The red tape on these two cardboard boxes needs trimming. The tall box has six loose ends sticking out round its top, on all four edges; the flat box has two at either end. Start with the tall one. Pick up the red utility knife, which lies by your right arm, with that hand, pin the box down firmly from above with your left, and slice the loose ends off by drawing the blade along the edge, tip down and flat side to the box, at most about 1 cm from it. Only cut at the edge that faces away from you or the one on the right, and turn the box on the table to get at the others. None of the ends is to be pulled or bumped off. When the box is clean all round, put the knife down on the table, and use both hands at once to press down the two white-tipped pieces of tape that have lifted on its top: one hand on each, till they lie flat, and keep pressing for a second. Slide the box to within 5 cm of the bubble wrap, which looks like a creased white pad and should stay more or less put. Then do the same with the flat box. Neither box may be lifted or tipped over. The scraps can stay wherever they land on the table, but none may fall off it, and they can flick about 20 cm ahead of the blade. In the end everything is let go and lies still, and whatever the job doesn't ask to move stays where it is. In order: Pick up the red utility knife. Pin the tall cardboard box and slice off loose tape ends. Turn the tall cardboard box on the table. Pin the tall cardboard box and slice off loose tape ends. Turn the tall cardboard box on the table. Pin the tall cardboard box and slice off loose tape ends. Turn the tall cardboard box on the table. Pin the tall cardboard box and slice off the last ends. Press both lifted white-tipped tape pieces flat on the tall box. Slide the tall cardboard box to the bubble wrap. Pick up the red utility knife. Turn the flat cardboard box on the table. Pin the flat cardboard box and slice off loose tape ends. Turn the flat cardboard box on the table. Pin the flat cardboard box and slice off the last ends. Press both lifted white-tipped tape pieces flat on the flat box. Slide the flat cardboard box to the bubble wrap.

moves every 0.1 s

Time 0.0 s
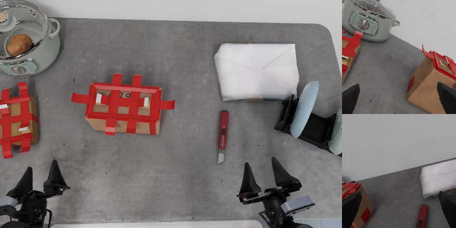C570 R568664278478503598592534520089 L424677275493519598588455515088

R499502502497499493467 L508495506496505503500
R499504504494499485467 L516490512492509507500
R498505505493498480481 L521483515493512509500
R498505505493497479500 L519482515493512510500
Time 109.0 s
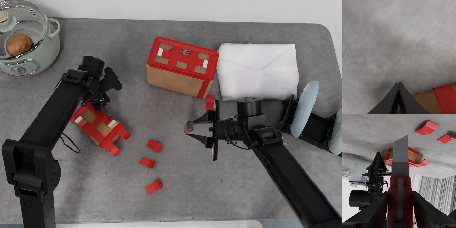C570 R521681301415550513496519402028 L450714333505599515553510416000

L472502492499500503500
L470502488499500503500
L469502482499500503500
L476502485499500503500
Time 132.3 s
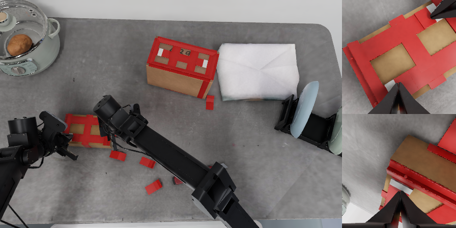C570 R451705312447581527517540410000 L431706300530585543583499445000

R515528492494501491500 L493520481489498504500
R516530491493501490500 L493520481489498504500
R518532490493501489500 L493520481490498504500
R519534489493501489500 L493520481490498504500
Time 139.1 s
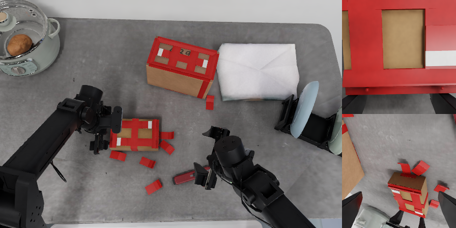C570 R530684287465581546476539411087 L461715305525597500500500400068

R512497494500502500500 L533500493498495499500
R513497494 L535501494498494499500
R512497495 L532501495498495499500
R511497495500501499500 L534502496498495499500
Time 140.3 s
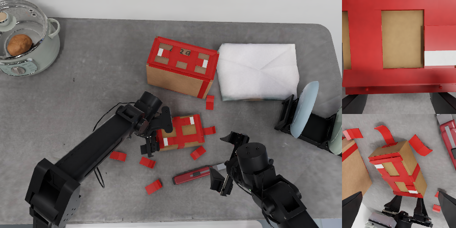C570 R542681284468581548470540413087 L498714304525597503516499401069

R510497496 L532502498498495500500
R509498495 L534503500498495501500
R507499496500500500500 L530504499498495501500
R507499496 L531504499498495500500
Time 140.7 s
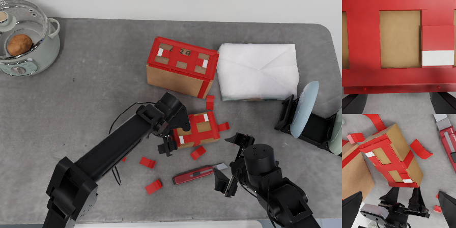C570 R544681283468581549469540414087 L511714305525597504522499402069

R508498496500501500500 L532504502498495501500
R507498495 L530504502499496500500
R507498495500501499500 L530504500498496501500
R508498496 L532504502498495501500
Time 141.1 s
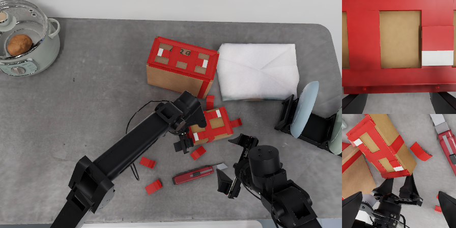C570 R547680282469581549467539414087 L523714308525597506527499404069

R508498496 L528505501498495501500
R508498496501501500500 L526506500501495499500
R509498495 L526506502504495497500
R510498495501501499500 L514500501504497497500
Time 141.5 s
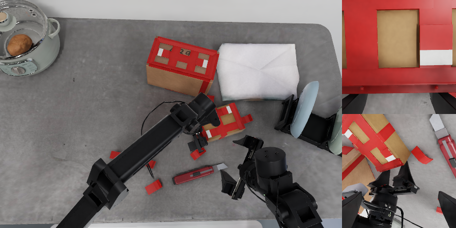C570 R550679282469581550466540415087 L533715309526596510532502405069

R510497494 L500494498
R510497494500501499500 L490480498
R509498495 L490468499
R506498496 L491475498
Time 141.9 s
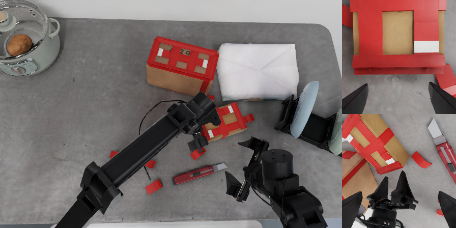C570 R553679280471581550465540415087 L531707308528595513533503406069

R503497497 L487477493499501501519
R502498498 L484475489498501501519
R502498499 L483473488499501501510
R501498499 L482475485
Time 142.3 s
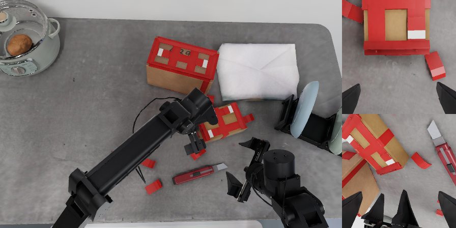C570 R553679280471581550465540415087 L526695305528595513533503406087

R501498499 L479480483
R501498499 L480481484
L487488490
L489491491
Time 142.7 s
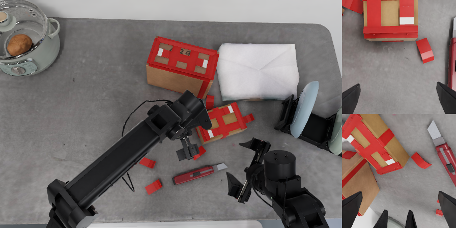C570 R553679280471581550465540415087 L520688299528595513533503406087

L489493491
L489491491
L491492493
L492495494
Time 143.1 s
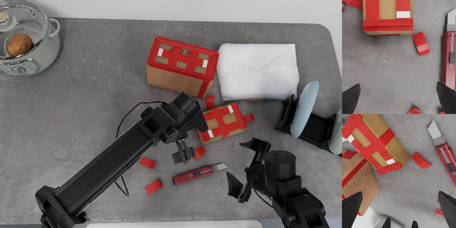C570 R553679280471581550465540415087 L517684297528595513533503406087

L493497494
L494497494
L495497495
L495497495
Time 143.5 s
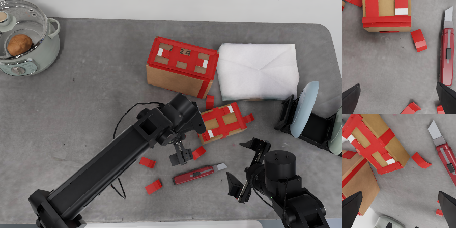C570 R553679280471581551465540415087 L515682295528595513533503406087

L495497495
L496499496
L498501498
L498503498
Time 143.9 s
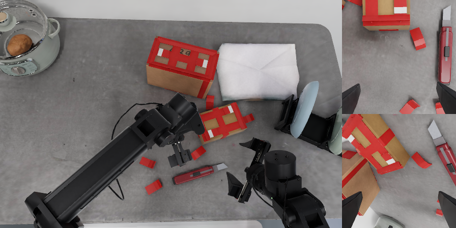C570 R553679280471581551465540415087 L515681295528595513533503406087

L499502498
L499502499
L499502499
hold
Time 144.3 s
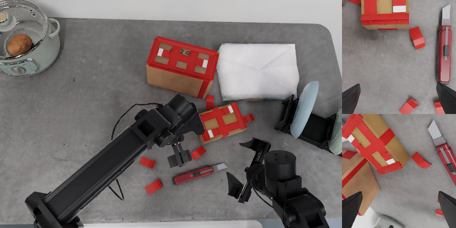C570 R553679280471581551465540415087 L514681294527595512533503405087

hold
hold
hold
hold
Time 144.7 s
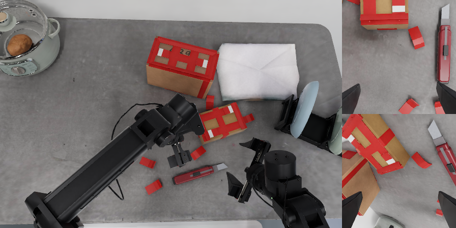C570 R553679280471581551465540415087 L514681294527595512532503405087

hold
hold
hold
hold
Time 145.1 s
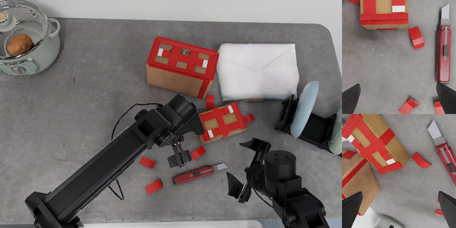C570 R553679280471581551465540415087 L514681294528595512532503405087

hold
hold
hold
hold
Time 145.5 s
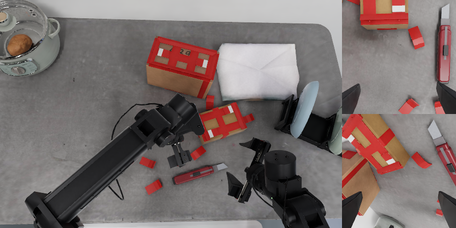C570 R553679280471581551465540415087 L514681294527595512532503405087

done
